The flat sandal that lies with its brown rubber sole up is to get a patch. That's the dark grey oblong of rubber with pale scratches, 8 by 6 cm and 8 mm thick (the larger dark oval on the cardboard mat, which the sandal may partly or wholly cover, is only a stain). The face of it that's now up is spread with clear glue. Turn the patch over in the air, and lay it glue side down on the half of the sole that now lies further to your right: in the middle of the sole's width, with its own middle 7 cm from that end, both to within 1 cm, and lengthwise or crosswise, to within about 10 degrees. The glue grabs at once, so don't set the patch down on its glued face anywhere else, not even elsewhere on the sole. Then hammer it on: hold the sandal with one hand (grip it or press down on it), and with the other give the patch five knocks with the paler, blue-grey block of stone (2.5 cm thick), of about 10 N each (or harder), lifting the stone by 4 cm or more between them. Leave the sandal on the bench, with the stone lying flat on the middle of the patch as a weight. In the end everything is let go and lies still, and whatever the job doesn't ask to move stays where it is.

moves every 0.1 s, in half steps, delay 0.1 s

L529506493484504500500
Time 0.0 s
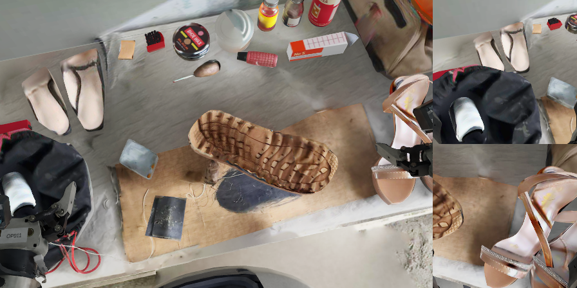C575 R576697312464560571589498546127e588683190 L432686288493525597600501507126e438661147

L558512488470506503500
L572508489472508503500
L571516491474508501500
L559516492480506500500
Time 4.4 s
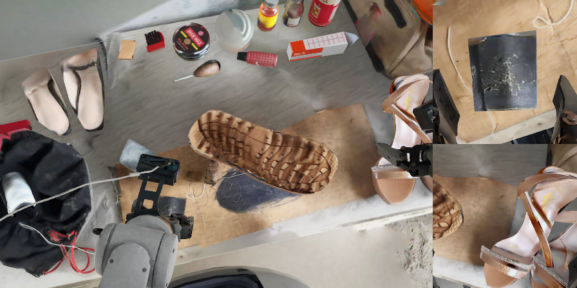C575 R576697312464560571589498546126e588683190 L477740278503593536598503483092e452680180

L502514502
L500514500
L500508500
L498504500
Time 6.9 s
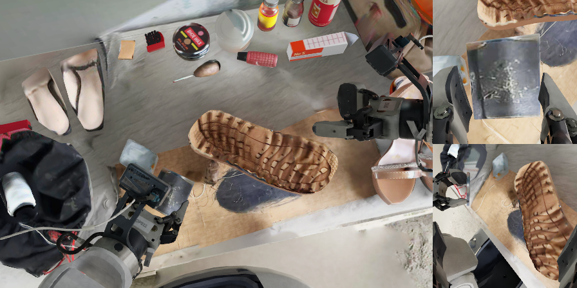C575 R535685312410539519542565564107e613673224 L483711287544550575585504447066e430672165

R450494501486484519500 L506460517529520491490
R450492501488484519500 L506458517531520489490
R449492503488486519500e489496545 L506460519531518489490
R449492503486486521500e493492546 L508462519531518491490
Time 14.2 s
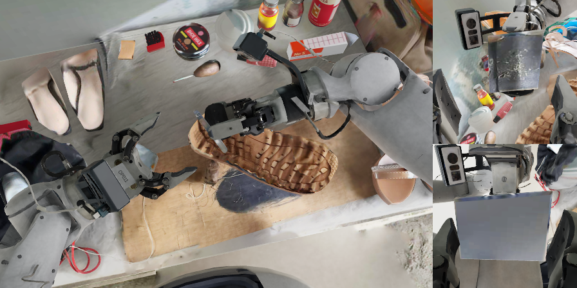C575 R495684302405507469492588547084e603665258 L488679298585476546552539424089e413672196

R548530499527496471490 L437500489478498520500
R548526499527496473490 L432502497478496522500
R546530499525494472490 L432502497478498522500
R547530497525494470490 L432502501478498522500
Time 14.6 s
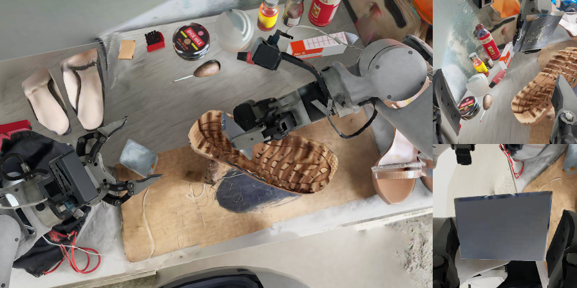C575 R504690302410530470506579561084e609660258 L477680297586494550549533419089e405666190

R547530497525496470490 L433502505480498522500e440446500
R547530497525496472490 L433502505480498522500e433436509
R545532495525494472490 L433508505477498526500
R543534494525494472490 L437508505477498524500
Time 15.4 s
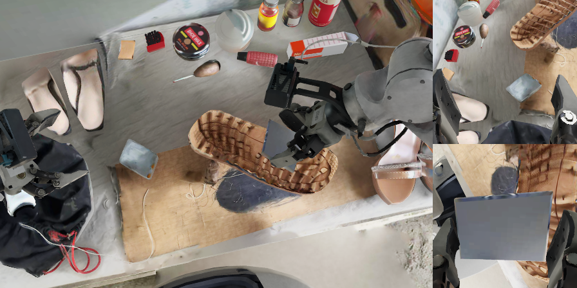C575 R523706302435574485528542586084e620652253 L450684300580537548544518412089e387646194

R537538492523494474490 L436518511478498522500
R521524490512496485490 L461508510489500513500
R515522494511498487490 L467510509491500511500e486464521
R520526498514498483490 L467514505487498513500e486460523
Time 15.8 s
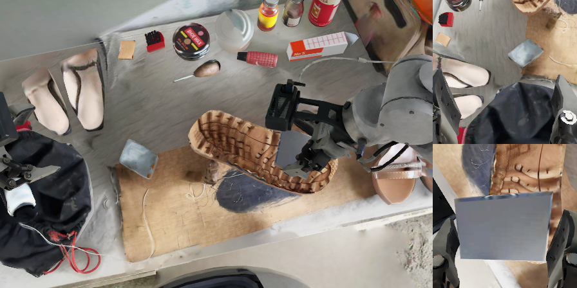C575 R530713302448585495531524592084e622650251 L440688301574552542543512410089e383639199

R517526492512496485490 L461516506488498515500
R513520495509498489490 L473510505491500509500
R509518495507498489490 L481510506491498507500
R506516497509498489490 L489512505491498507500e494480517
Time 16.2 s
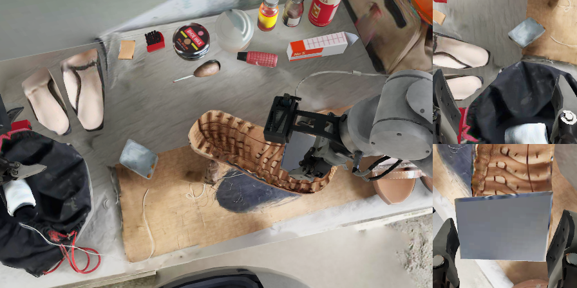C575 R534718302458591503531511594084e623650250 L433691302568563538543507410089e381634203

R501514494507498493490 L492512503493500505500e494478515
R499512494505498494490 L488510501493500507500
R500512498505498492490 L490508501493498505500
R502512496507498493490 L492508501495500506500
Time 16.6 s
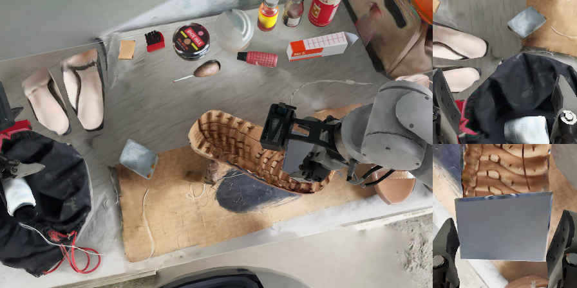C575 R535721302463593507531505595084e623650250 L432694302565567535543504410089e381632206

R500510496507498493490 L492510501495500506500
R500508496 L498504502e497484510
R498504496 Le495484508
L494500499
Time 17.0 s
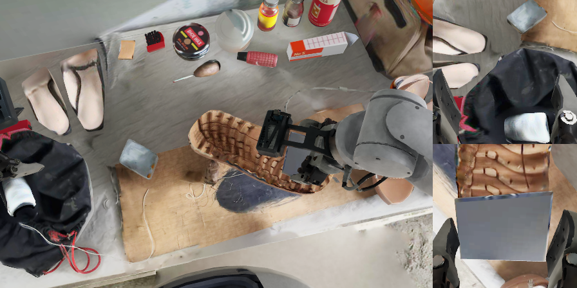C575 R535722302466594510530501595084e622651250 L432695302564569533543503410089e381631207

L496498502
L496498502
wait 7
R498516500
R498530500
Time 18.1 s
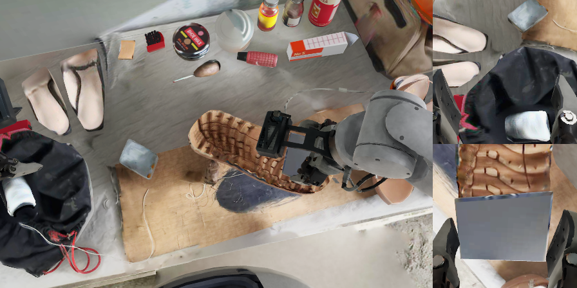C575 R535723301466594510530501595084e622651250 L431695302564570533543503410089e380630207

R500534498
R502528500
R500522500
R500518500
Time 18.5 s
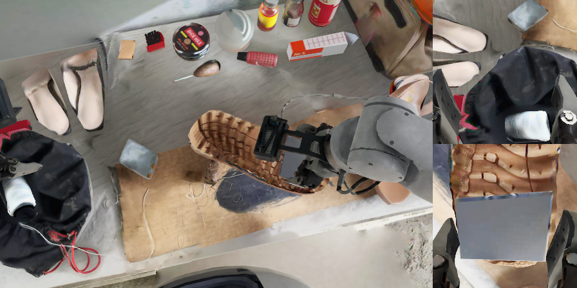C575 R534729301466594510530501595084e621653250 L431695302564570533543503410089e380630207

R500510500
R502508500
R502510502
R502514500
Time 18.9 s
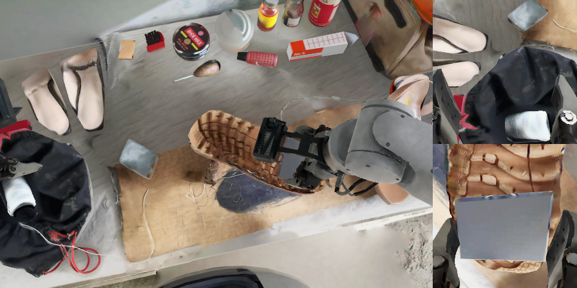C575 R534731301466594510530501595084e620654250 L431695302564570533543503410089e380630207

R502514500
R502512500
R502506500
hold
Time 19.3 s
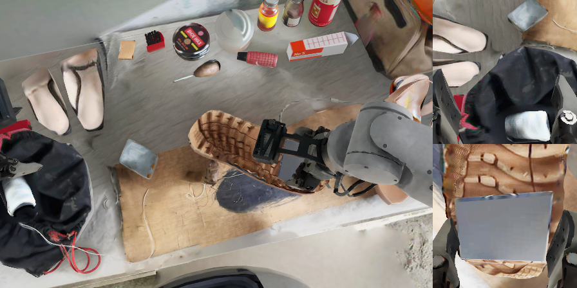C575 R534732301466594510530501595084e620655250 L431695302564570533543503410089e380630207

hold
hold
R502502500500500500515
R502502500500500500515
R502502500500500500512
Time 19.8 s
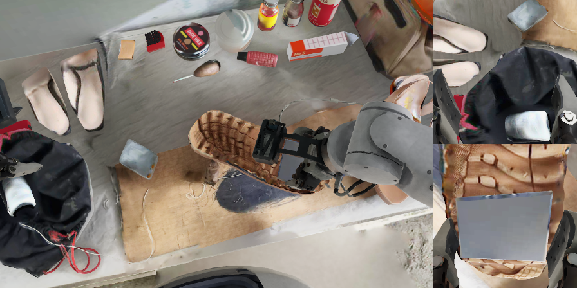C575 R534732301466593510530501595095e620655250 L431695302564570533543503410089e380630207

hold
hold
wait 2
R502482502
R502464502
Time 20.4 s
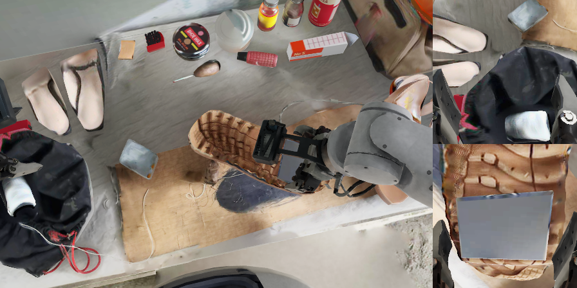C575 R535732301466594509530501595097e620655250 L431695302564570533543503410089e380630207

R471448505502504502500
R445442508503508506500
R425452504503506508500
R425468506503504506500
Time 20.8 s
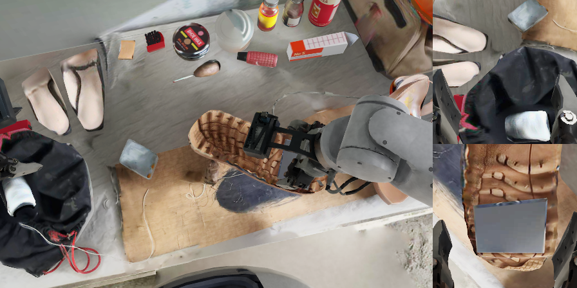C575 R527723302465593512535501594097e617656253 L431695302564570533543503410089e380630207

R423476504503502506500
R450484501
R452490501502504502500
R439490506502506502500
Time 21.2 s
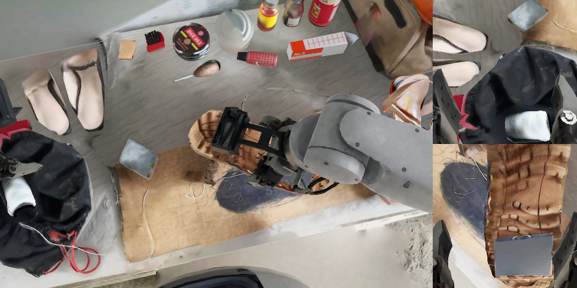C575 R515720303463592515537500593097e609660257 L431695302564570533543503410089e380630207

R423488502502504504500
R449490503
R450494501502502504500
R437494503e455504527
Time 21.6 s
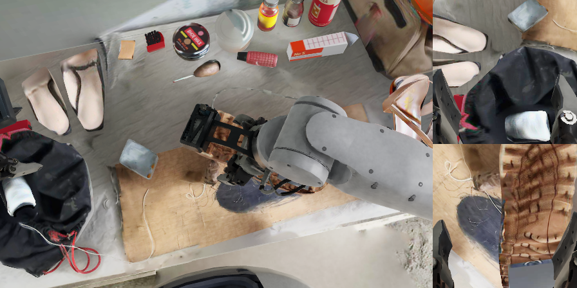C575 R504718303461591516539500592097e601664261 L431695302564570533543503410089e380630207

R424492500502504504500e444504532
R449492503
R451498503502502504500
R437500505502504504500
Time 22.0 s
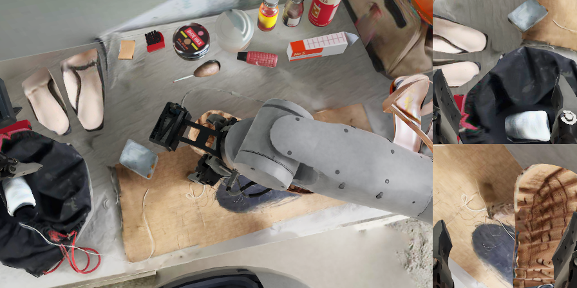C575 R492717303459589518542500591097e592665265 L431695302564570533543503410089e380630207

R423498502502504504500
R450496501
R452500501500504502500e462494518
R441504506502506502500e452494519
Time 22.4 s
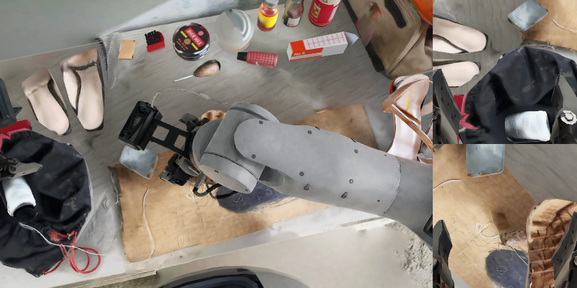C575 R479718304458588521545501589097e581667268 L431695302564570533543503410089e380630207

R438504501502502504500
R450504501502502502500
R474502503
R478506500500502502500
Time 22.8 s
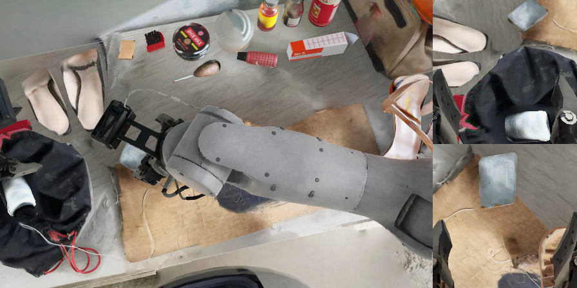C575 R469718305457587522546500589097e574667270 L431695302564570533543503410089e380630207

R477512504
R478512500500502502500
R482510500
R486508499502502502500
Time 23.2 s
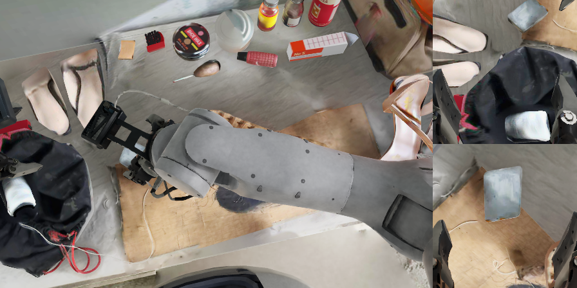C575 R465721305456587523548501588097e570667270 L431695302564570533543503410089e380630207

R486506499
R488506497e491496505
R488504499
R490504501
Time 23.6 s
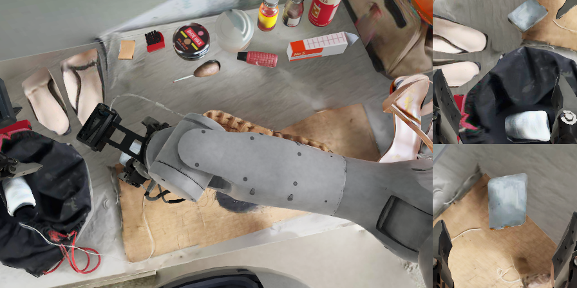C575 R463722305456586524548501588097e568668269 L431695302564570533543503410089e380630207

R490502501500502502500
R494500501
hold
hold
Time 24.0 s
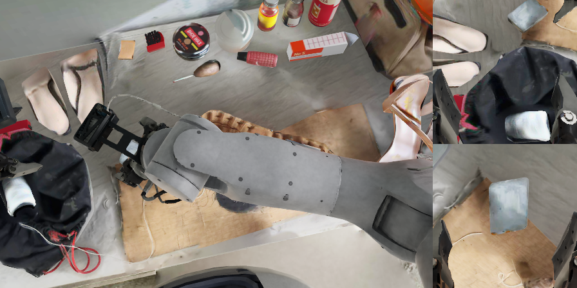C575 R461723305455586524549501587097e567667269 L431695302564570533543503410089e380630207

hold
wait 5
R495524506500500500480
R491544511500498500480
R495552510500498498488
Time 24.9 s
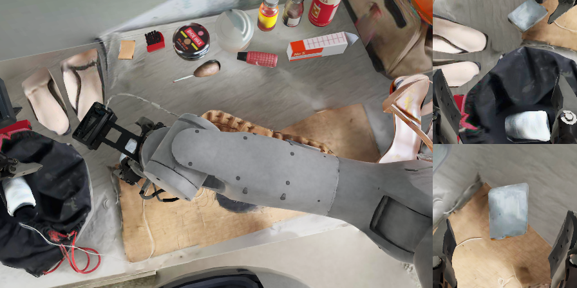C575 R460726307454586524549501587079e566668269 L431695302564570533543503410089e380630207

R497542508
R498524502
R500520500
R500520498
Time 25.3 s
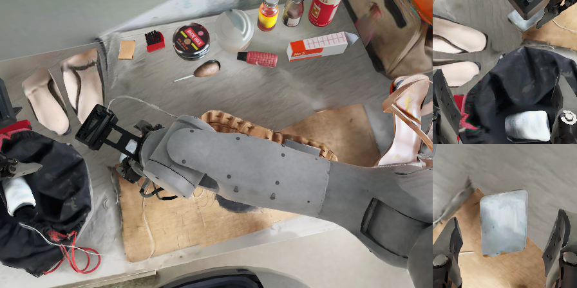C575 R459731308455586525549501587078e564669268 L431695302564570533543503410089e380630207

R502522496
R502520496
R500516498
R500516498
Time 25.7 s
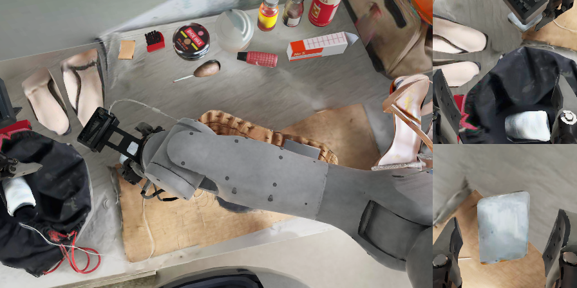C575 R459735308455586525549501587078e564670267 L431695302564570533543503410089e380630207

R500514498
R502514496
R502512496
R500508496
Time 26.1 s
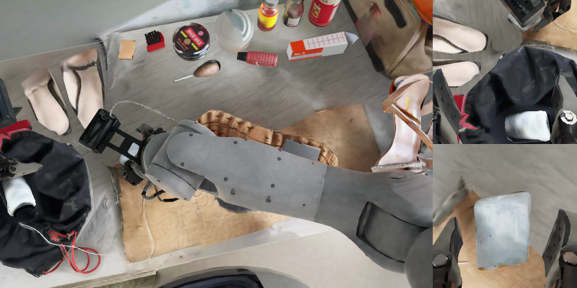C575 R459737308455586525549501587078e563671266 L431695302564570533543503410089e380630207

R500504498
hold
hold
hold
R500502498500498500460 L500500500500500500460
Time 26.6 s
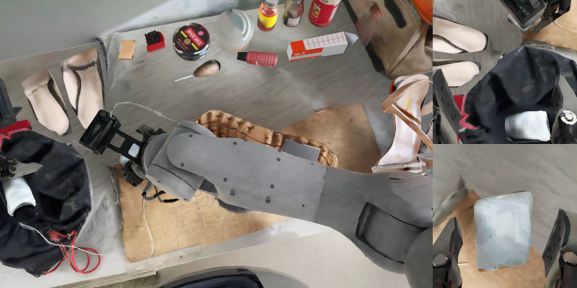C575 R459738308455586524549501587078e563671266 L431695302564570533543503410089e380630207

R500502498500498500460 L500500500500500500460
R502500500500500498460 L500500500500500500464
R502500500500500498460 L500500500500500500482
R502502500500500500460 L500500500500500500493
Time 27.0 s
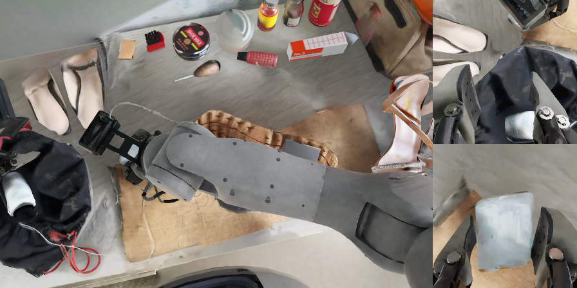C575 R459738308455586524548500588053e563671266 L431695302564570533543503410044e380630207

R502502500500500500460
hold
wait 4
R502482500
R502464500
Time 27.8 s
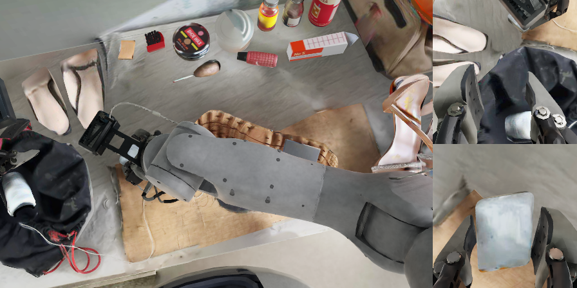C575 R460738307456586524548500588052e563670267 L431695302564570533543503410040e380630207

R496452504
R491448505
R516446504500496502490
R536440500500492502490 Le495482506
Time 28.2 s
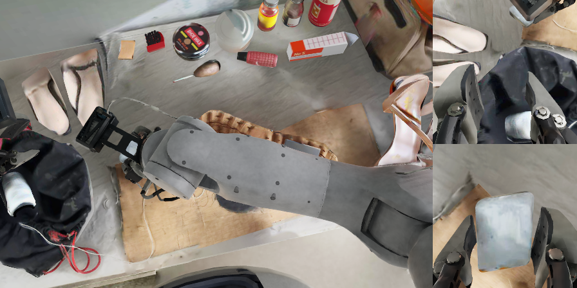C575 R461730307456587523547501588052e565669268 L431695302564570533543503410040e380630207

R526460505 Le495480506
R530468501 L520510502498500504500
R549468495502494502490 L544518507
R558468500502494502490 L556516506500502502500
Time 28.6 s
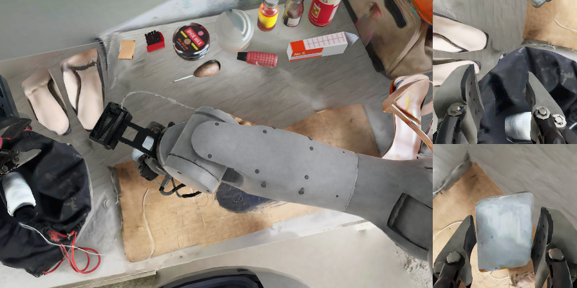C575 R471723306455587521543501590052e576667269 L434697303562571533544503410040e380629209

R556470500502494502490e558498488 L559520508498502504500
R559472498502494502490e560498484 L569522509
R559476496500496502490 L575522510500502502500
R561476496500496502490 L572522508
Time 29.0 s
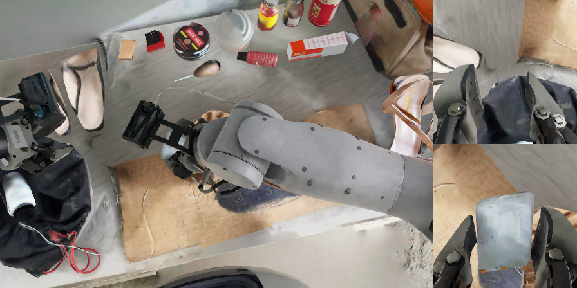C575 R483719305454587519540501592052e589665267 L446702305560573532544504410040e383633214

R561476496502494502490 L574522508498502502500
R561478498502494502490 L570524507498502504500
R561480498502494502490 L571524510
R562480499502494502490 L571524510498502504500
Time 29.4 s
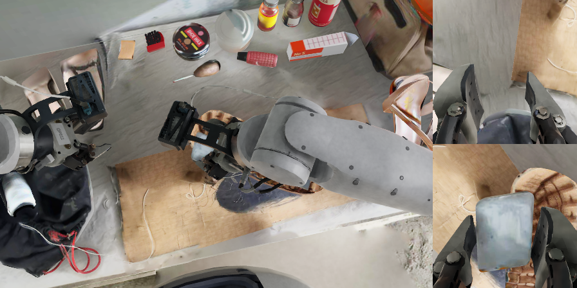C575 R497716304453587517535501593052e601661263 L460706307559574532544504410040e388639220

R563480497 L569526509
R562482499502496502490 L569524509500500502500
R562484499502494502490 L567528509498500504500
R562486499502494500490 L570526507
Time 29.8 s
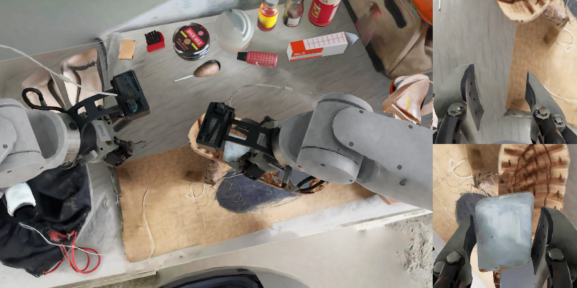C575 R509714303452586516532501595052e612657258 L472711309557576531544503410040e393644226

R562486499502494500490e546476463 L567526511500502504500
R565488497e546474461 L565528511499500506500
R562490499500496502490 L567526509
R557496498 L567528509498502502500
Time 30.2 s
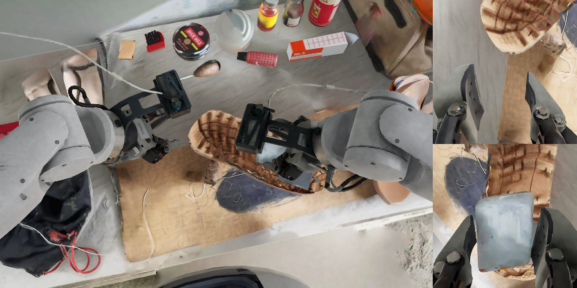C575 R524712302451586513527501596052e622650251 L487717311555578530543504410040e403650234

R550500501502496500490 L565532509498502504500
R545502497502494500490 L561530509498500504500
R524498501 L538518504
R506496503 L528520505500500504500
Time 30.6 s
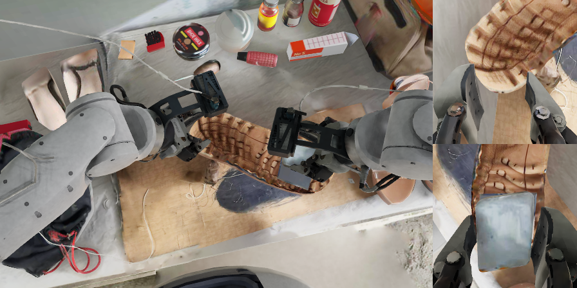C575 R533713301451587512525500597052e627645246 L498723313554579528543503410040e412654239

R496494502 L527524507
R496494502 L534524502
R496494502 L526520503498500502500
R496494504 L518514502
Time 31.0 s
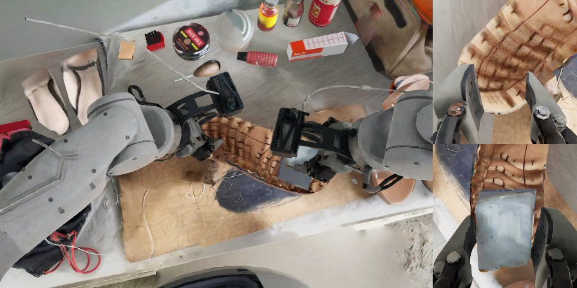C575 R533713301451587512525500597052e628644246 L502727314552580528543504410040e416655241

R496494504 L510514501
R496496502 L504514502
R496496502 L502514500
R496496502 L504514496
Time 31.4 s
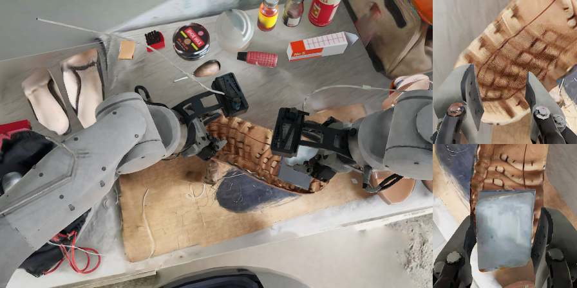C575 R533713301451586512525500597052e628644246 L503730315552581528543504410040e419656242

R496496502 L504514496
R496496502 L504514496
R496498502 L503516494
L503514492
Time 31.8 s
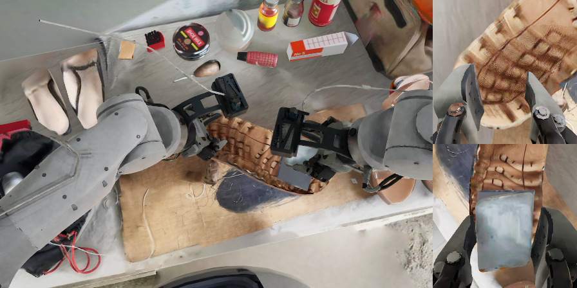C575 R533713301451586512525500597052e628644246 L504731315552581528543504410040e419657242

L503512492
L503512492
L503512492
L503510490
L503510490
L503510490
L503510490
L503510490
L503510490
L503510490
L503510490
L503510490
L503510490
R496528496 L503512490
R493558493 L503512490
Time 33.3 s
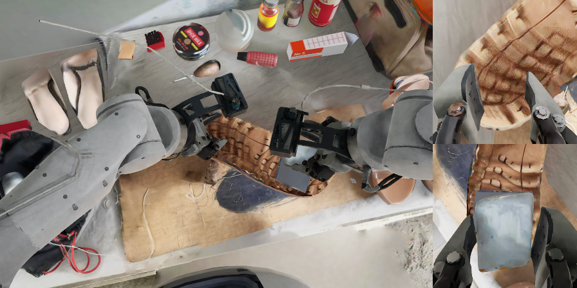C575 R532713302451586513525499597052e627645246 L504731315552580529543504410040e419657242

R496560483 L503510490
R499560486 L503510490
R501568494 L503512490
R503560490 L503512490
